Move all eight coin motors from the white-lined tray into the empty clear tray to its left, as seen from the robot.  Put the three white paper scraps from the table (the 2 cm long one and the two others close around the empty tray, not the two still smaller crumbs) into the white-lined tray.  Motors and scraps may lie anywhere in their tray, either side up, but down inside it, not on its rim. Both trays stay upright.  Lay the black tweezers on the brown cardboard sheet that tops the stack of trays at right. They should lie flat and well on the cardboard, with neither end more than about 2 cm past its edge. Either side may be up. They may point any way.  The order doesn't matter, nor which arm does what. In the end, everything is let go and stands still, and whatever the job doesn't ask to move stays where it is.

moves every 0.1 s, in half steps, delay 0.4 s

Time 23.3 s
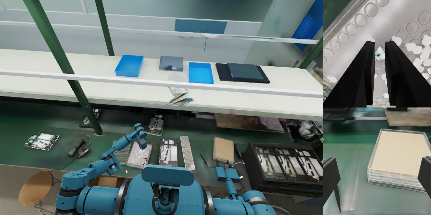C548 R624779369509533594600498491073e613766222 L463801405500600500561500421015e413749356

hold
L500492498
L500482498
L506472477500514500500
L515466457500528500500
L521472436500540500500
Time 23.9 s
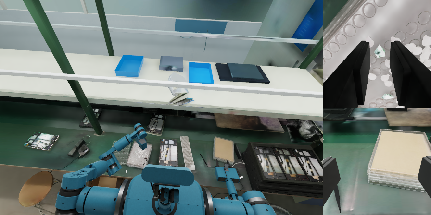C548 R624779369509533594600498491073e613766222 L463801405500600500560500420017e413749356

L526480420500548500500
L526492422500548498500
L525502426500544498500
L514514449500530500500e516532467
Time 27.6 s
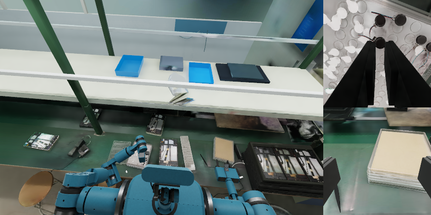C548 R624779369509533594600498491073e613766222 L468798380500600499517500402007e415761343

L388504504500442500500
L392506504500444500500
L404518505500450500500
L418530504500458500500
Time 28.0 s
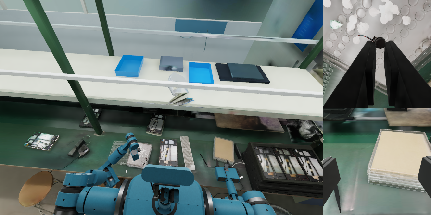C548 R624779369509533594600498491073e613766222 L444795381500600500558500418007e407764336

L444540502500472500500
L468546500498484500500
L486544497498492500500
L496540498
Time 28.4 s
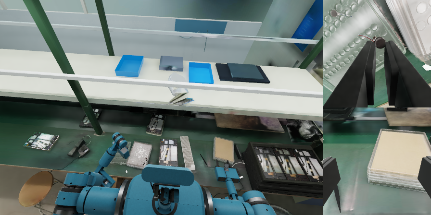C548 R624779369509533594600498491073e613766222 L426799382500600500581500441007e400767330

L498530498e509510481
L498520498e511508485
L502510498500500500518
L500502498500502500518
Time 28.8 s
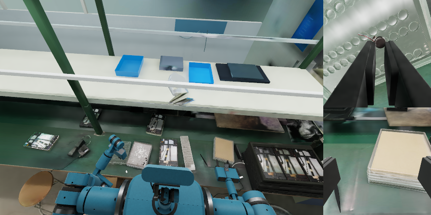C548 R624779369509533594600498491073e613766222 L421809382500600500586500448007e396770324

L500500500500502500510
hold
hold
hold
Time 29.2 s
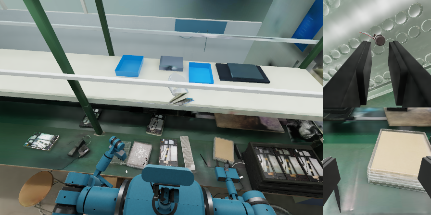C548 R624779369509533594600498491073e613766222 L421811382499600499585500448024e397770322

L500492500
L500482500
L506468494500496500500
L509456487498492500500
L525452464490476503500
L542452441484462507500
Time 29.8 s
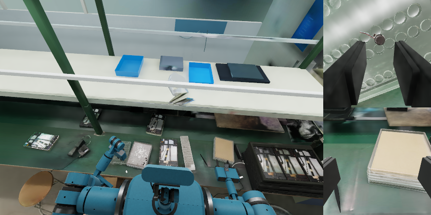C548 R624779369509533594600498491073e613766222 L421809382499600499585501447024e398770323

L557466426480458507500
L564482415475452508500
L558510422480456503500
L553534434490462501500
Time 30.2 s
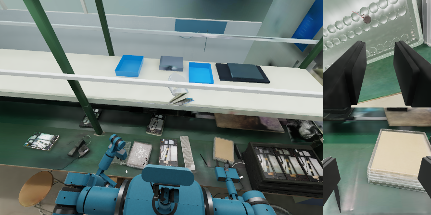C548 R624779369509533594600498491073e613766222 L425799374496600492593501464024e408770324

L531544456496476500500
L516546477502490496500
L505534490
L500522496502500500500e473508486
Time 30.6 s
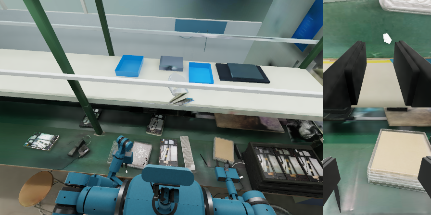C548 R624779369509533594600498491073e613766222 L437800357497597477600503497024e425772319

L500510498e476504496
L496504498
hold
hold
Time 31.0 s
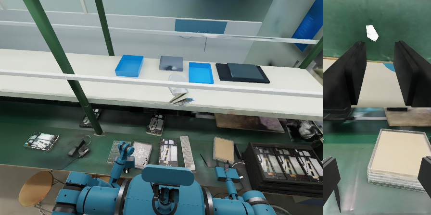C548 R624779369509533594600498491073e613766222 L440808355500598479600500502024e426775311

L500504500
L498508500500498500500
L496514498500494500500
L496518498500494500500
L496514500e478502498
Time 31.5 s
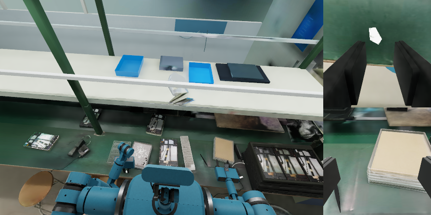C548 R624779369509533594600498491073e613766222 L439808355500598479600501501024e423775311

L496510500500496500500e478502502
L496506500
hold
hold
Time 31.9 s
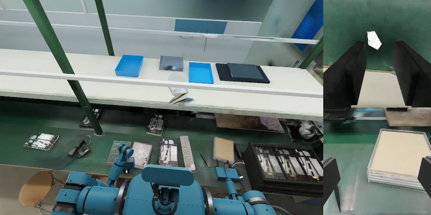C548 R624779369509533594600498491073e613766222 L439811354501598479600500505024e422776309

hold
L500500500500500500481
L500500500500502500481
L500500500500500500493
